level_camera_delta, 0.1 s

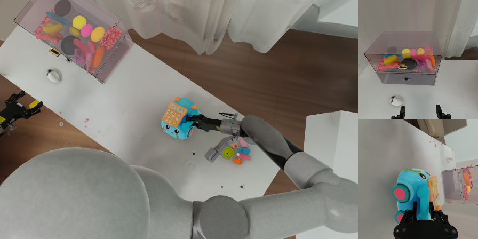R 54 993 99, -82 54 18, -41 -78 47, 27. L -531 867 164, 41 57 71, 86 0 -50, 69. Camera 1123, 0 99 11, 100 0 0

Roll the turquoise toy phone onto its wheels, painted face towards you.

R502516495512491505473
